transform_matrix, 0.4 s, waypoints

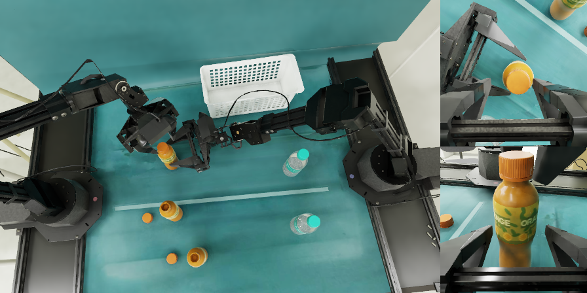R 105 150 84, -18 98 -10, 98 19 1, 55. L 106 156 165, -34 -26 -90, -58 81 -2, 46. Camera -164 21 844, 34 -2 -94, -11 -99 -2
right matrix: -0.028 0.983 -0.184 0.105 0.092 0.186 0.978 0.150 0.995 0.011 -0.095 0.084; gripper: 0.055
left matrix: -0.739 -0.584 -0.335 0.106 -0.522 0.811 -0.264 0.156 0.426 -0.020 -0.904 0.165; gripper: 0.046

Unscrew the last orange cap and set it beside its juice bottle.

right matrix: -0.020 0.981 -0.192 0.100 0.089 0.193 0.977 0.156 0.996 0.003 -0.091 0.086; gripper: 0.056
left matrix: -0.739 -0.580 -0.342 0.102 -0.523 0.814 -0.251 0.158 0.424 -0.006 -0.906 0.158
